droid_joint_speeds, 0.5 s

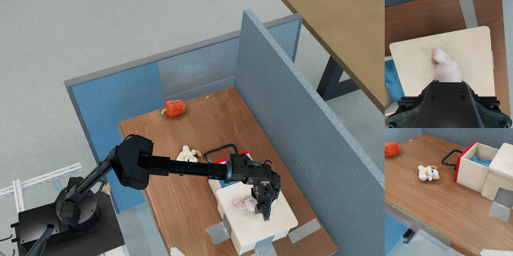R joints -22 34 -31 5 81 -14, 414 -156 127, 9 2 -100, -14 -99 -3, 25. Camera 151 -457 962, 18 55 -82, 95 -32 0

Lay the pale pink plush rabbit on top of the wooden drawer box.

[0.00, 0.00, 0.01, 0.00, -0.01, 0.00, 1.00]
